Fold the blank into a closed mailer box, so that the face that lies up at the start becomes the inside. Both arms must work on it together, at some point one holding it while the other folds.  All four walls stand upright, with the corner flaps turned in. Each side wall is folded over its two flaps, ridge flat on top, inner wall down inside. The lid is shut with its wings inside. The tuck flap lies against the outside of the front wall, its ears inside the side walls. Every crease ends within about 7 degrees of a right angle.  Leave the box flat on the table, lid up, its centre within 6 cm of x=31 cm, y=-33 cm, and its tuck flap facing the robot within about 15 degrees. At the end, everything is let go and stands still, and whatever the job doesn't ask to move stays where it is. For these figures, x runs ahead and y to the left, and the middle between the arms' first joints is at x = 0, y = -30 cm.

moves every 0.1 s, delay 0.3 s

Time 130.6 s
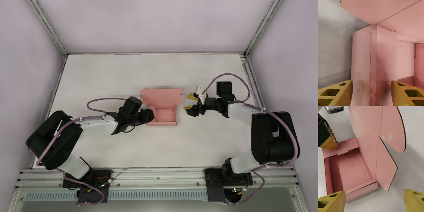C560 R534691359416544532539507592062 L495706345550572548583444498037

L495502508505498523500
L494501508505498524500
L494501507505498524500
L493500507506498524500
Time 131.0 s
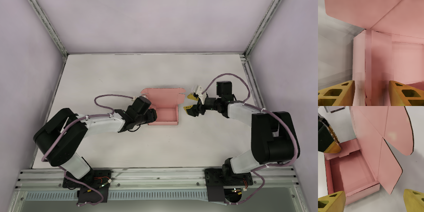C560 R534692359416544533540507592062 L496708347537577552591458497034

L492500507505498524500
L492500507505498524500
L492499507505498524500
L491497505504499519500
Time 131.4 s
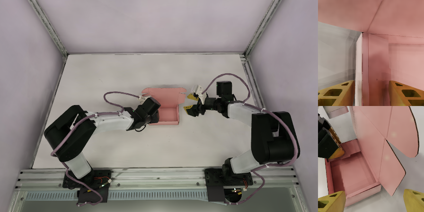C560 R534692359417544533540507592062 L497711349522580555597476496034

L489496503503499514500
L488495503502499510495
L490494503502499508495
L490494503502500507495
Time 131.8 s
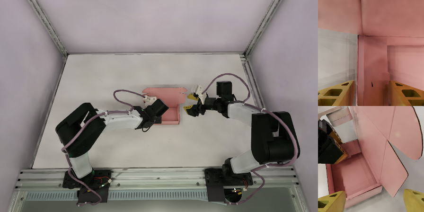C560 R534692359417544533540507592062 L496712350510581558599490496034

L489494503501500507495
L487494502501500506495
L486494502501500506495
L485495501501500506495
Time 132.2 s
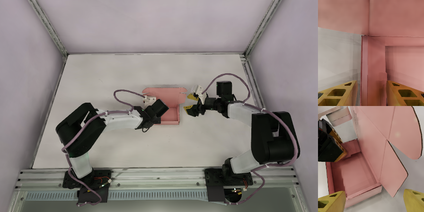C560 R534692359417544533540507592062 L495713350509581558600492496027

L484495501501500505495
L484494501501499505495
L486492503502499504495
L488489504502499503495
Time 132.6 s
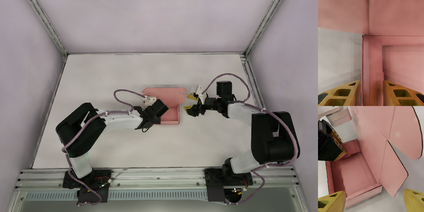C560 R534692359417544533540507592062 L495713350508581558600494495020

L489489504502499503495
L489488505502499503495
L490488504502499503495
L490489504502499503500
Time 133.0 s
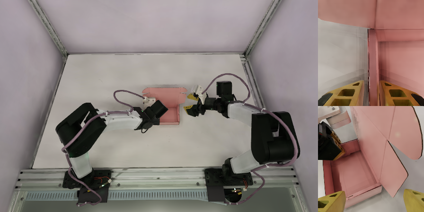C560 R534692359417544533540507591062 L494714349507582557600495495014

L493492502502499503500
L495496501
L497499500
hold
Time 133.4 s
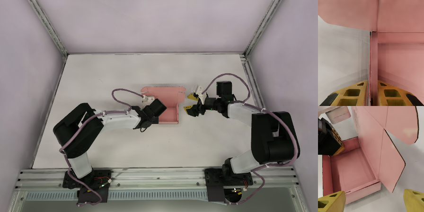C560 R534692359417544533540507591062 L492712350506581559600496495007

hold
hold
hold
hold
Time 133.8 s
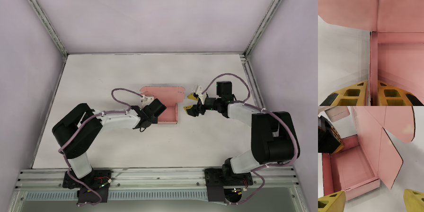C560 R534692359417544533540507591062 L491712350504581559600498496007

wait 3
L502502500
L502503500
L502505500
L501507500
L501508500
L502510500
L503509501
L503508501
L502508501
L502508500
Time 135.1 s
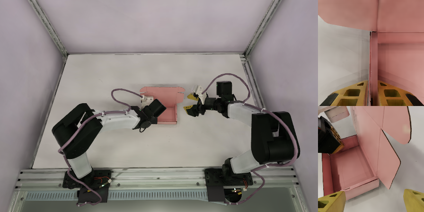C560 R534692359417544533540507591062 L490712350504581559600498496007

L502508500500500499516
L502508501500500499516
L502508500499500500509
L501507500
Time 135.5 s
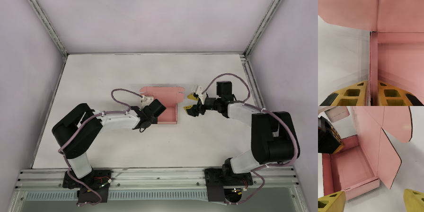C560 R534692359417544533540507591062 L491712350505580559600497496013

L500508499
L500506499
L501496498
L501487497
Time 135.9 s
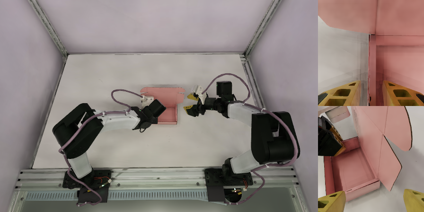C560 R534692359417544533540507591062 L491713351505580560600497496021

L501480495
L501473494
L502466495
L503460496502499497500
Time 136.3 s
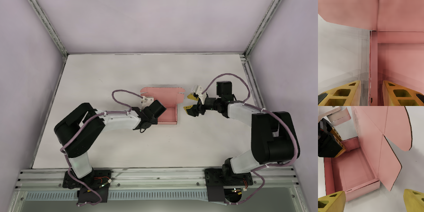C560 R534692359417544533540507591062 L490714350503581558600499496021

L499459496502499497500
L494461495
L490462495501508498500
L489462496501515497500
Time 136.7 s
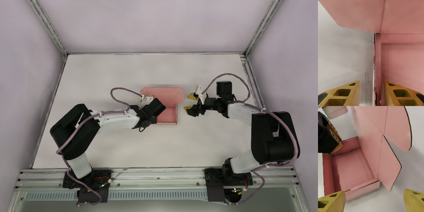C560 R534692359417544533540507591062 L489709349503581558600499496021

L487464495501522497540
L486470494500526498540
L491473495499529498521
L497472497500531497500
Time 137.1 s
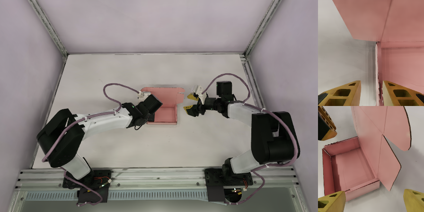C560 R534692359417544533540507591062 L486698349510580560599496489040

L501471500501532496500
L503471500501533496500
L506472502500534496500
L510469503501535496500
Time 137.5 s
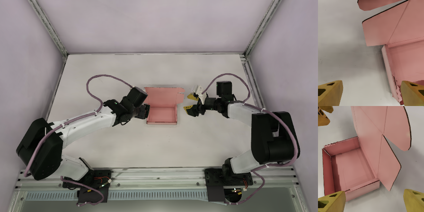C560 R534692359417544533540507591062 L480692349523580556594495467061

L514463506502535494500
L516462507502535494500
L515466506501535494500
L513472504499535495500
